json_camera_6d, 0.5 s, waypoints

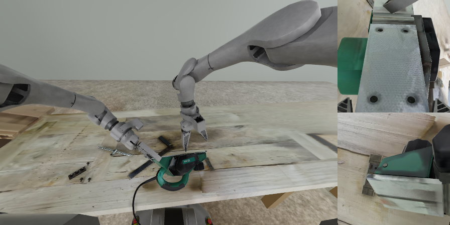R 144 170 626, 25 86 45, -91 37 -20, 119. L -61 216 545, 79 62 -3, 30 -43 -85, 85. Base. Camera 611, 1 -84 -54
{"right": {"position": [0.144, 0.170, 0.626], "rotation": [0.336, 0.358, -0.871, -0.908, 0.369, -0.199], "gripper": 0.119}, "left": {"position": [-0.061, 0.216, 0.545], "rotation": [0.539, -0.661, 0.521, 0.303, -0.425, -0.853], "gripper": 0.085}, "base": [0.000, 0.000, 0.000]}

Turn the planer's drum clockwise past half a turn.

{"right": {"position": [0.134, 0.178, 0.636], "rotation": [0.337, 0.356, -0.872, -0.922, 0.314, -0.228], "gripper": 0.119}, "left": {"position": [-0.061, 0.216, 0.545], "rotation": [0.540, -0.661, 0.521, 0.304, -0.424, -0.853], "gripper": 0.060}, "base": [0.000, 0.000, 0.000]}
